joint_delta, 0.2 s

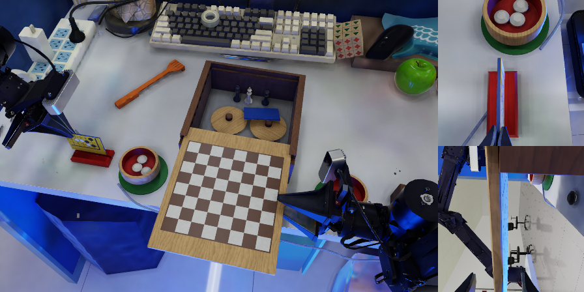R joints 7 127 42 86 -79 88, 340 -92 91, 8 100 0, 4 0 -100, 32. L joints 11 137 121 -84 35 109, 441 297 77, -4 -60 -80, -100 6 0, 2. Camera 75 -28 605, 57 8 -82, 13 -99 0

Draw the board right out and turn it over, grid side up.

R507503499505512505499 L500500500500500500498
